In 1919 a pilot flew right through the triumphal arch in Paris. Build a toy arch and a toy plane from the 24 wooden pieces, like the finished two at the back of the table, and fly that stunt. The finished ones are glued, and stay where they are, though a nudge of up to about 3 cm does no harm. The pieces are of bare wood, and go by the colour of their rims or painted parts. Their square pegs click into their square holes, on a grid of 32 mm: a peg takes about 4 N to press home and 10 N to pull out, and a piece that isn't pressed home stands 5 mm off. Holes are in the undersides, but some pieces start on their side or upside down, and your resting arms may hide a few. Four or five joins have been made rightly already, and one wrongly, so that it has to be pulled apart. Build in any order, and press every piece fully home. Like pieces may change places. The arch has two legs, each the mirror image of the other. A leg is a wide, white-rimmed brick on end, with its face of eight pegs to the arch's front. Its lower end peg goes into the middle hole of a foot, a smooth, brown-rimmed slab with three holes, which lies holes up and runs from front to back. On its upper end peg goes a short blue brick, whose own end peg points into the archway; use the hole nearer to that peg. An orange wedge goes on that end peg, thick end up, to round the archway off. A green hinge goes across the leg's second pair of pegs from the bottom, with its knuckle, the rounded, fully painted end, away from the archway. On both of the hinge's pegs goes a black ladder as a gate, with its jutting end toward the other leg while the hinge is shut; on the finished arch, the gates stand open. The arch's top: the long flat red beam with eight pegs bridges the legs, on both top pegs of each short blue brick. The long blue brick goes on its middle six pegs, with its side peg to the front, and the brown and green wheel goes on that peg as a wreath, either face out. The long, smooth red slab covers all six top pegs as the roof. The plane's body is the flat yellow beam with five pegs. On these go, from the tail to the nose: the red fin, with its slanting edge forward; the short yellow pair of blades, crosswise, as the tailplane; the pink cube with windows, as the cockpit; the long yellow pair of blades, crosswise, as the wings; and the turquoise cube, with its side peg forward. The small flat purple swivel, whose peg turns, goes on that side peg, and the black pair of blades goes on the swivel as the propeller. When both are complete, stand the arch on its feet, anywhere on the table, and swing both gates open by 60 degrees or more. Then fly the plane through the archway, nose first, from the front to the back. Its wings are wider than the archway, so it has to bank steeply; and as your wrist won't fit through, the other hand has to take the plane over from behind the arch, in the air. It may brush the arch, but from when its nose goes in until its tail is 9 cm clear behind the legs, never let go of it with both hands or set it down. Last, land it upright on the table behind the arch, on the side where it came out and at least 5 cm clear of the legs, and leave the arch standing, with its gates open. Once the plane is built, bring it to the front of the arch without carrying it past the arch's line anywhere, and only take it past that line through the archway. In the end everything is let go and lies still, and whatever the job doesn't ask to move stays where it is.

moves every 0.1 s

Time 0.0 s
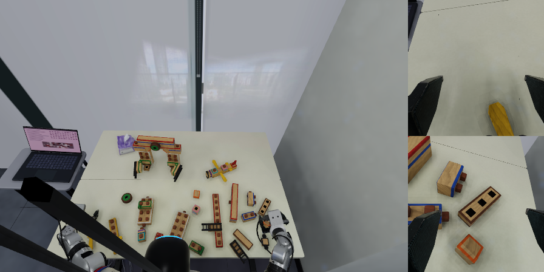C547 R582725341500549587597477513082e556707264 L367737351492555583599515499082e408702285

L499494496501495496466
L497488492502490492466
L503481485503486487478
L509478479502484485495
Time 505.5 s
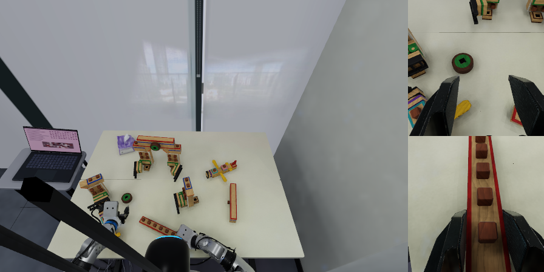C547 R472744323421552533539501592031e543719281 L415714345499551586600501501049e401690263

R499509499
R498505499
R499505499
R499506499
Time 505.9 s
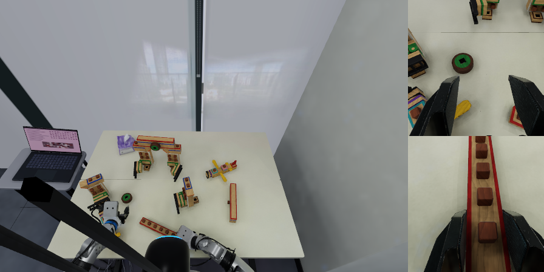C547 R472746323421552533539501592031e543719280 L415714345499551586600501501049e401690263

R499507499
R499505499501500500514
R499502499501499500511
R499501499500499500509
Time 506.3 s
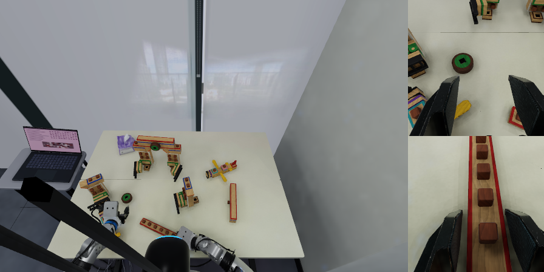C547 R472747323421551533539500592041e543719280 L415714345499551586600501501049e401690263

hold
hold
hold
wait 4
R503495499
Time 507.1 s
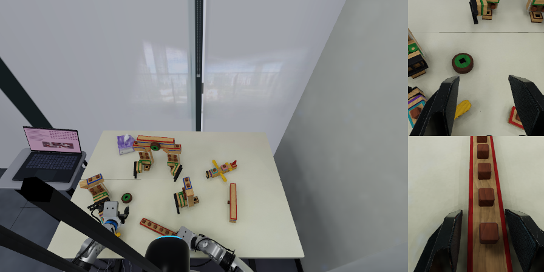C547 R472748323421551533538500592041e543719280 L415714345499551586600501501049e401690263

R505490498
R509481496
R511476494
R520471499499504499518
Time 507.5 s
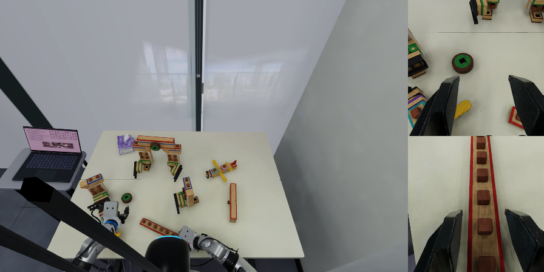C547 R475742322421552533538500592044e546717280 L415714345499551586600501501049e401690263

R527467504499507498518
R532472513498512495511
R534479519498514493500
R527488518498512493500
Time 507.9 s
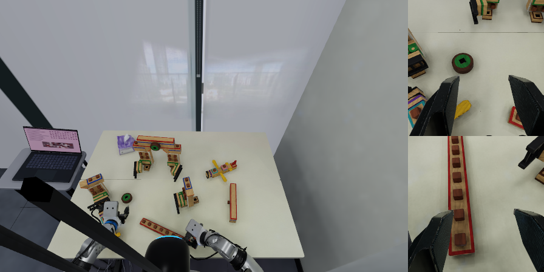C547 R485733327429557541549499587058e550713280 L415714345499551586600501501049e401690263

R529490520499513493500
R531490522499515492500
R527491520499513493500
R529491520499514493500
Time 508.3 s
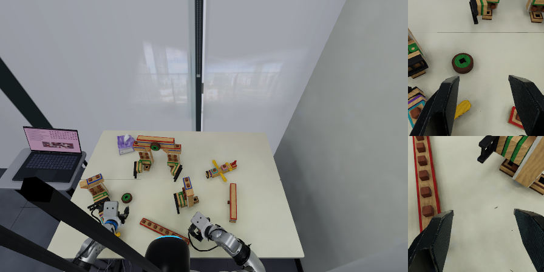C547 R494730333440563550561495579058e550711283 L415714345499551586600501501049e401690263

R533491522499517493500
R529492519499515494500
R529490519499515495500e505487509
R532488521498516495500e507483509
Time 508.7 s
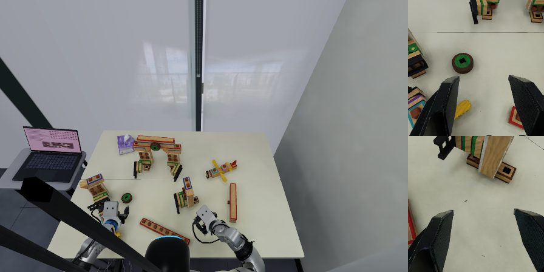C547 R503727340455567559573490568058e550709286 L415714345499551586600501501049e401690263

R528489518498514496500
R528488517498515498500
R533486518499517497500
R530486516499515497500e508480504
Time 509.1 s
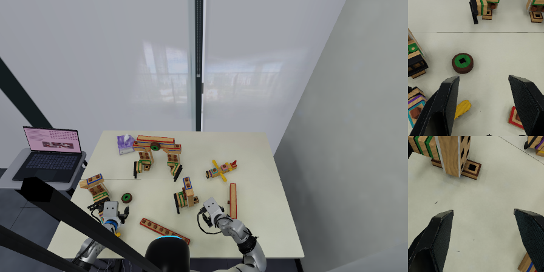C547 R513722346468569565583487555058e551704290 L415714345499551586600501501049e401690263

R531486516498516498500e511475503
R533485517498518499500
R523487514498515502500
R527488514497516502500
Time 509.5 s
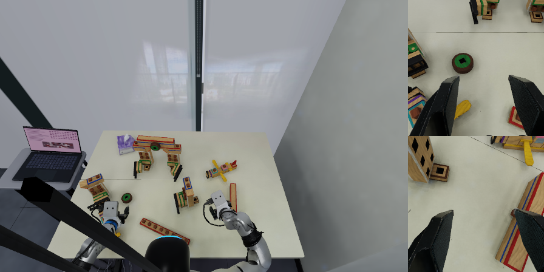C547 R522718351481571568591487540058e554697292 L415714345499551586600501501049e401690263

R532487515497519502500e505480503
R537489516495522503500e505478503
R536493515493523505500
R530502513492521507500
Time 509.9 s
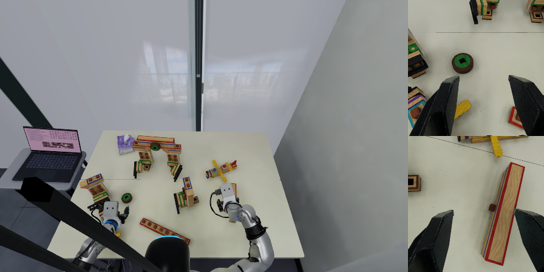C547 R532716356494575566598491519058e554692293 L415714345499551586600501501049e401690263

R530507511491521506500
R528515509489521506500
R522519507489519506500
R516515504492513504500
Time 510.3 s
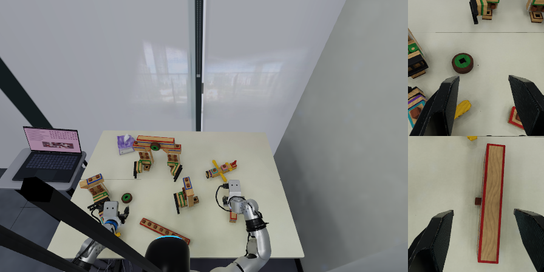C547 R540722358503583556600498499058e553691297 L415714345499551586600501501049e401690263

R512513503495509503500
R509511503497507502500
R508512504497507501500
R508509503498506501500e494509505
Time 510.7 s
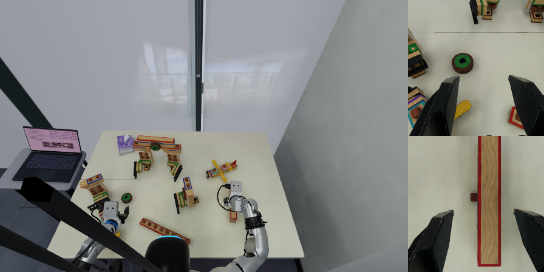C547 R541727358504586551600500492058e551693298 L415714345499551586600501501049e401690263

R508507503498505500500e494509504
R508504503499504500500
R511504502499505499500
R507503503500504500500
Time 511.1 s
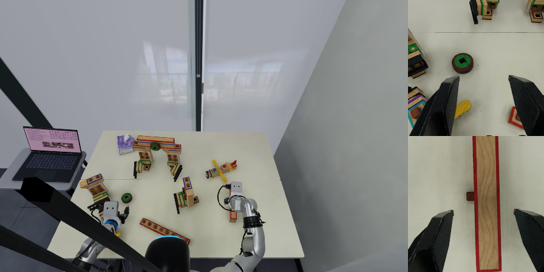C547 R542731358506588548599500489058e549695299 L415714345499551586600501501049e401690263

R506503503500504501500
R506502502500503501500
R505500502
R504498502
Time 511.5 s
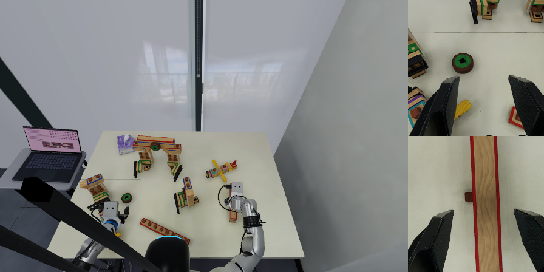C547 R543732359506588547599501487058e549696299 L415714345499551586600501501049e401690263

R504497502
R503496502
R503496502
R503496502
R502496501
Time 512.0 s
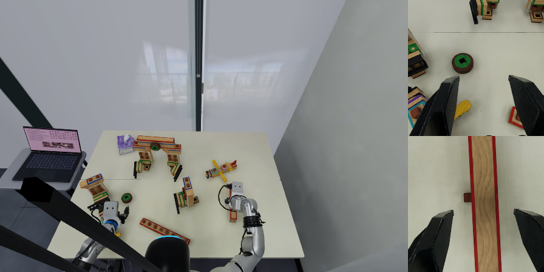C547 R543732359506588547599501486058e549696299 L415714345499551586600501501049e401690263

R502497501
R501498500
hold
hold
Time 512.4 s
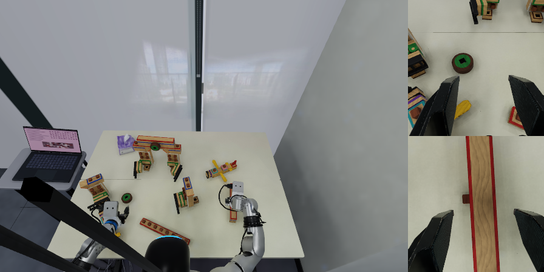C547 R544731359506588547599501486058e549695299 L415714345499551586600501501049e401690263

hold
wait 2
R498513503500498500500
R497523506500496500500
R499527506500496498500
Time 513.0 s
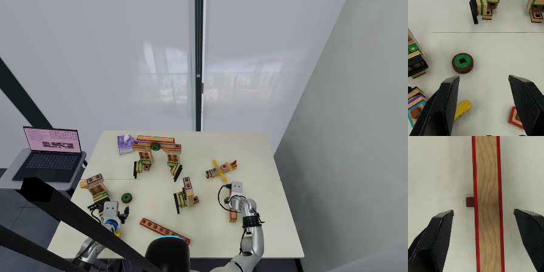C547 R543735361504587549599502489058e549696300 L415714345499551586600501501049e401690263

R501526504
R501522503
R501520503
R501517502
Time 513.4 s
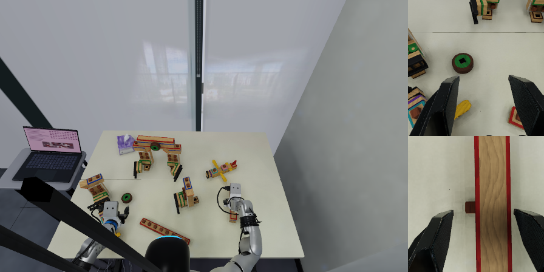C547 R543741362504587549600501490058e547698300 L415714345499551586600501501049e401690263

R502514501
R502512500
R501512500
R500512501
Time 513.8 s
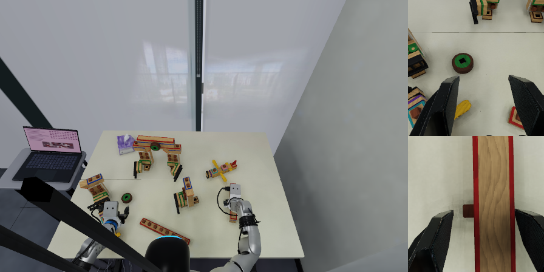C547 R543744363504587549599501490058e547699300 L415714345499551586600501501049e401690263

R501513501
R501510500498500500460
R500506500499500500460
R499503500499500499460
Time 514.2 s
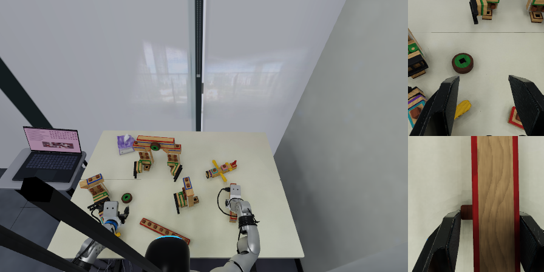C547 R544746363504588548599501489042e546699301 L415714345499551586600501501049e401690263

R499502500500500499460
R499502499499500499460
R499502499500499500460
R499502499
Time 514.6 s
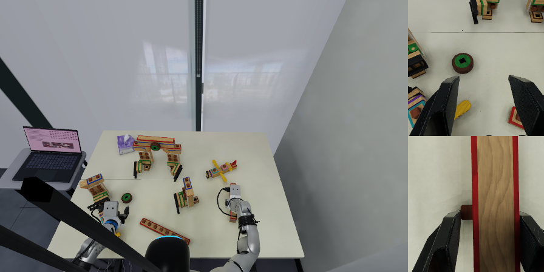C547 R543746363504588548599501489042e546699301 L415714345499551586600501501049e401690263

R499502499
R500502499
hold
R500502499
R500502499
R500502499
R500502499
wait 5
R500496499
R500490499
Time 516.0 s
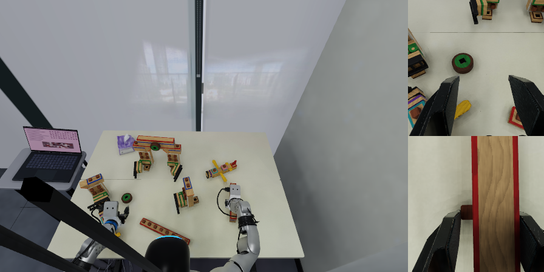C547 R543746363504587548600500490042e546699301 L415714345499551586600501501049e401690263

R499480499
R498470500
R488456504503495502490
R479447505505491504490
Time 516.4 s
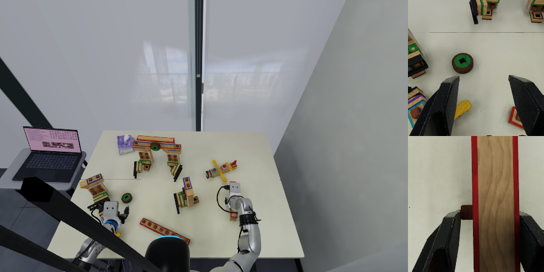C547 R542738362503588547600500493042e547696302 L415714345499551586600501501049e401690263

R469444501506485505490
R463444498506482506490
R460446497508480506490
R460448497509480506490
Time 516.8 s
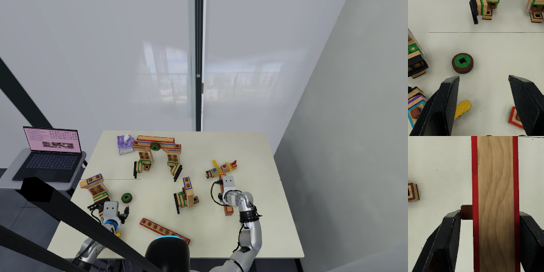C547 R530721362488585552599506513042e547691304 L415714345499551586600501501049e401690263

R460448499512482507490
R459446501514484509490e501481502
R458446501516484510490e501482501
R456447500516484510490
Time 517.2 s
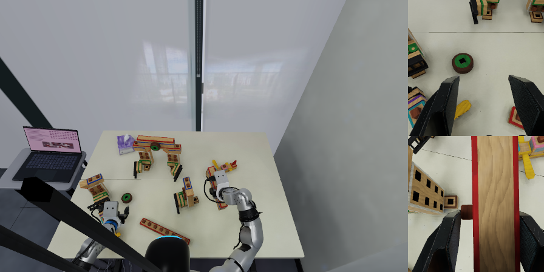C547 R517705363471575560594510533042e546685305 L415714345499551586600501501049e401690263

R452451498516483509490
R453450497516484508490
R454459493514484508490
R457466491510485507490
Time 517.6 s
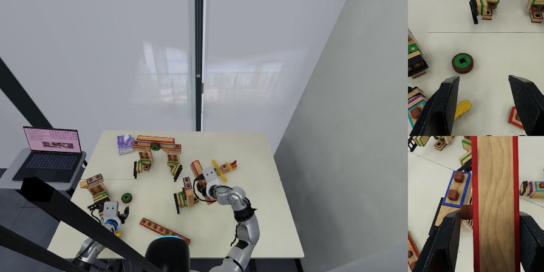C547 R501693362454562563585510552042e543683308 L415714345499551586600501501049e401690263

R461473490508486506490e493491505
R460478487505486506490e492491506
R460486485503485505490
R460489483502485505490
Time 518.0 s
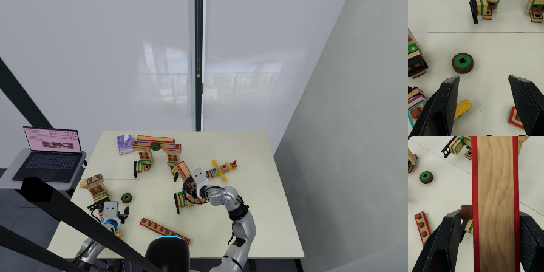C547 R487688357441557557574512566042e540682310 L415714345499551586600501501049e401690263

R461492482501485504490
R463495481500486503490
R463497480499485502490
R466502479498486501490
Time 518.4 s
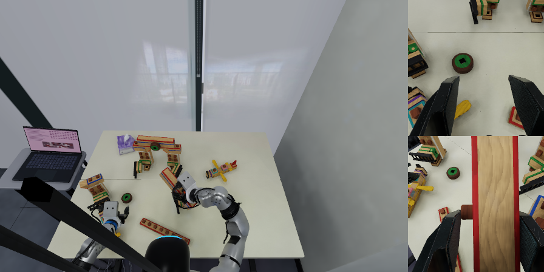C547 R474689351431557544561515577042e534683313 L415714345499551586600501501049e401690263

R467506478497486499490
R470509479497487498490
R473516482498489495490
R478524487499492492490
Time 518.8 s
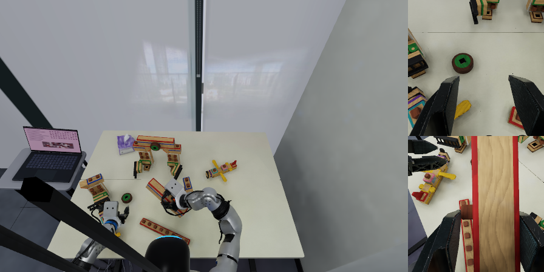C547 R464696343427562530549517585042e529684315 L415714345499551586600501501049e401690263

R480529490500493490490
R486533491500494488490
R491536492500495487490
R495537494500496486490
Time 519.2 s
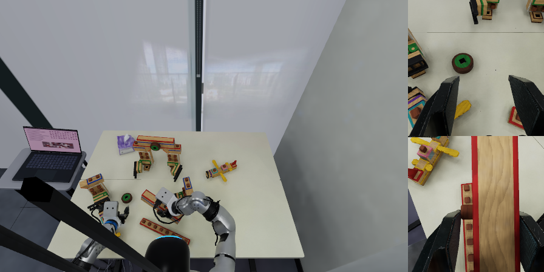C547 R459707340434571524545512589042e524687316 L415714345499551586600501501049e401690263

R499538495500497486490
R504538496500497486490
R507536496500497487490e498503500
R504524498501498491490e499499500
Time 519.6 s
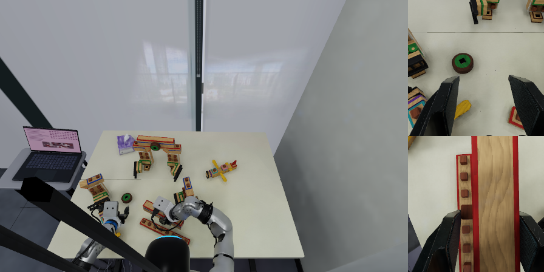C547 R460723337447583519541505591042e521690316 L415714345499551586600501501049e401690263

R503519499501499494490
R502514501501499497490
R502513501501499497490
R501511500
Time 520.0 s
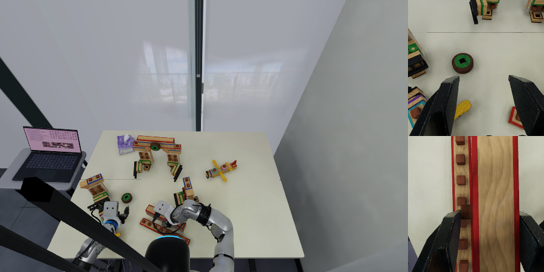C547 R462729336452586518541503591042e521691315 L415714345499551586600501501049e401690263

R500507501501499498490
R499505500
R499504501501500499490
R499503503501500499490
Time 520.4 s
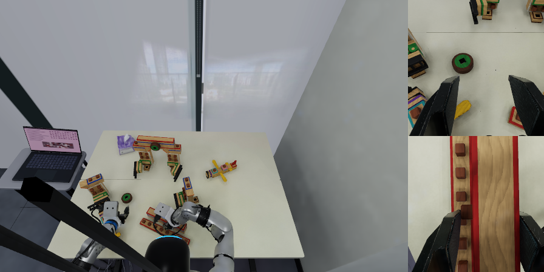C547 R462733335454587517539503592042e521693315 L415714345499551586600501501049e401690263

R499503502e500495501
R500504503501500499490
R499500503
R498496502
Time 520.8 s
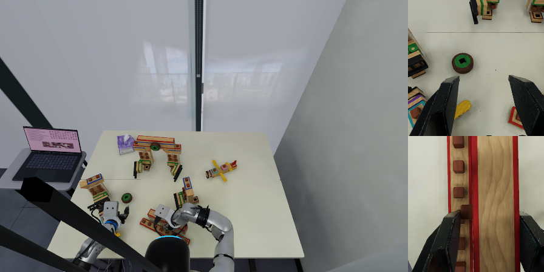C547 R463736335456588517539501592042e521693315 L415714345499551586600501501049e401690263

R497494503
R497493504
R497493504
R497493503
R498495502
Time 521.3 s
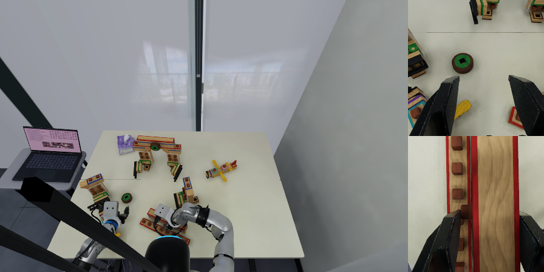C547 R463735335456588518539501592042e521692315 L415714345499551586600501501049e401690263

R498496501
R499497501
hold
hold
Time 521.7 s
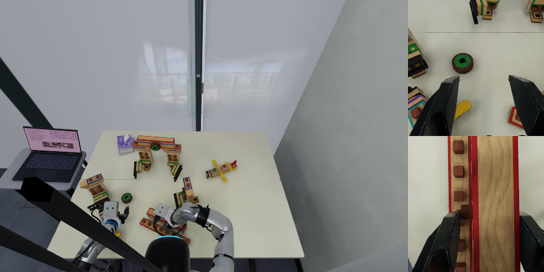C547 R462734335455588518539501592042e521692315 L415714345499551586600501501049e401690263

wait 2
R498502495
R495504489
R492505484500500501490
R492506482
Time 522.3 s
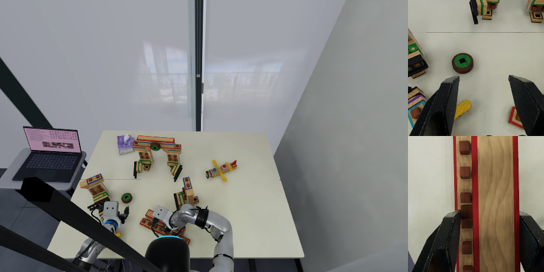C547 R461735333455587519540500592042e520694315 L415714345499551586600501501049e401690263

R494505485
R495503487
R495503489
R495503489
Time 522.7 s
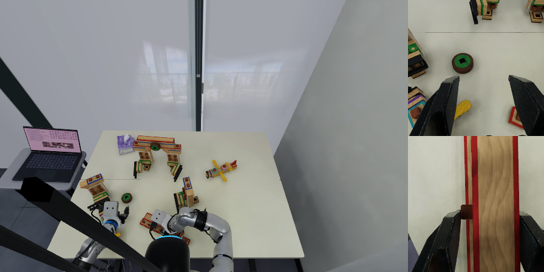C547 R459736330455587520540500592042e519696314 L415714345499551586600501501049e401690263

R496505492
R498508494
R500508496
R500506497
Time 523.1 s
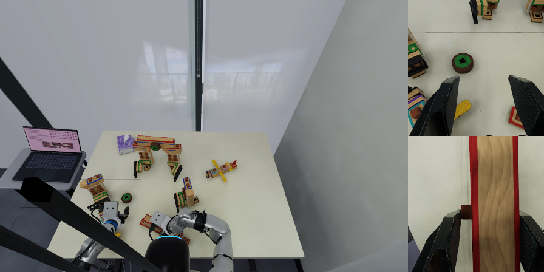C547 R459737328455587519540501591042e519697314 L415714345499551586600501501049e401690263

R500504497
R500503497e499507497
R500503497e499507497
R500502499
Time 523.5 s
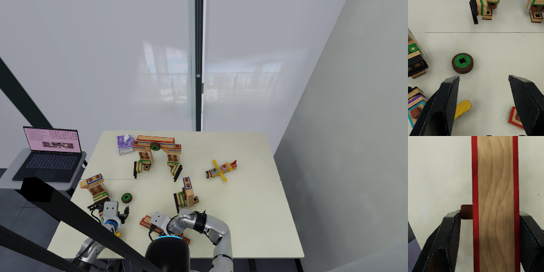C547 R459738328454587518540502592042e519699313 L415714345499551586600501501049e401690263

hold
hold
hold
hold
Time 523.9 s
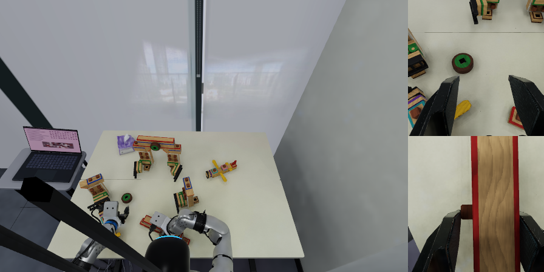C547 R459738328455587519540501592042e519699313 L415714345499551586600501501049e401690263

hold
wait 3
R501501499
R502502499500500499490
R501502499
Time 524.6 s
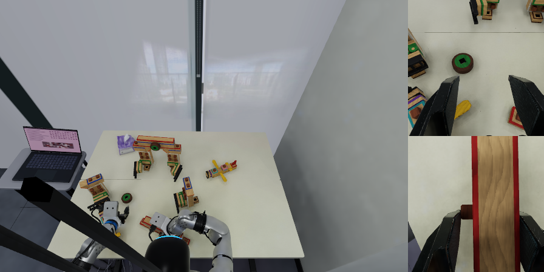C547 R459738327455587518539501592042e519699313 L415714345499551586600501501049e401690263

R501502500
hold
R501502500
R501502500
R501502500
hold
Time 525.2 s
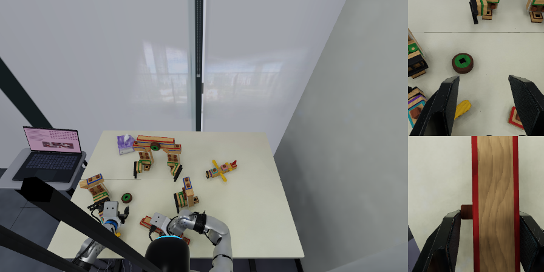C547 R459739327455587518539501592042e519699313 L415714345499551586600501501049e401690263

hold
R500501501
R500501501
R500501500
R500501500
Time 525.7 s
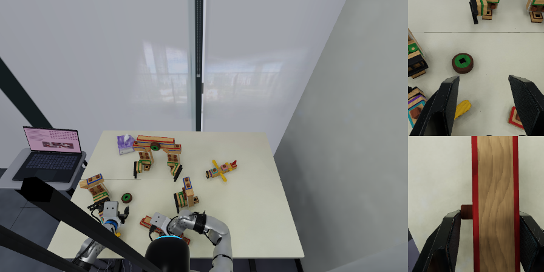C547 R459739328455587519540501592042e519699313 L415714345499551586600501501049e401690263

R501502500
hold
R500502500
R500502500
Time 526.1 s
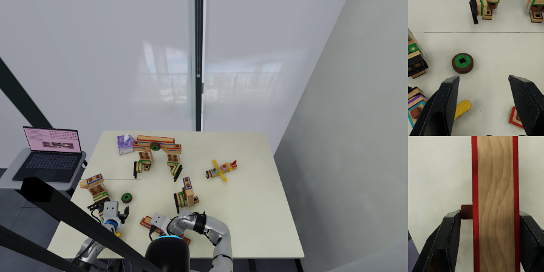C547 R459740328455588518539501592042e519700313 L415714345499551586600501501049e401690263

hold
hold
hold
hold
R500502500
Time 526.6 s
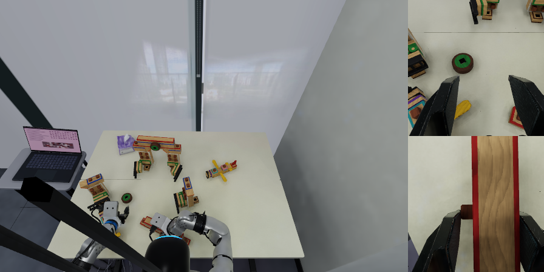C547 R459740328455588518540501592042e519700313 L415714345499551586600501501049e401690263

R501505500
R503508499499500498490
R507511498499500496490
R509515497498500495490
